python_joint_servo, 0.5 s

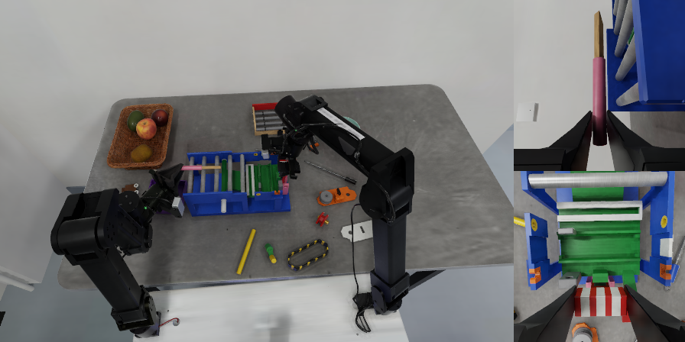R joints 26 115 108 -72 -14 -59, 368 -82 143, 2 24 -97, 100 -5 1, 48. L joints 3 104 21 87 40 89, 386 217 151, 82 -58 2, 1 -1 -100, 13. Camera -134 23 865, 57 -4 -82, -8 -100 -1
right.servo_j([0.451, 2.014, 1.881, -1.264, -0.249, -1.035])
right.gripper.move(0.048)
left.servo_j([0.056, 1.816, 0.360, 1.513, 0.703, 1.558])
left.gripper.move(0.013)

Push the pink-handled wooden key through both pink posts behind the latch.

right.gripper.move(0.003)
left.servo_j([0.048, 1.831, 0.358, 1.521, 0.687, 1.555])
left.gripper.move(0.000)
